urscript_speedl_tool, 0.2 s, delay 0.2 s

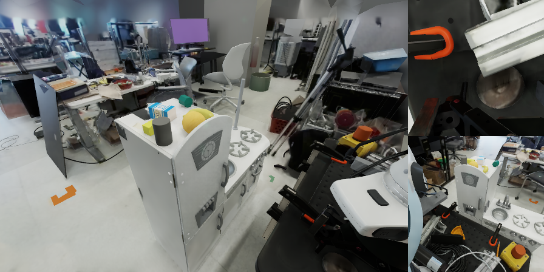R 253 366 109, 0 100 0, 64 0 -77, 83. Camera 367, 0 57 82, 100 0 0

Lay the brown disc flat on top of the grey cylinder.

speedl(in_tool([-0.002, -0.001, -0.002, 0.01, -0.01, 0.00]), a=5)
rq_move(194)
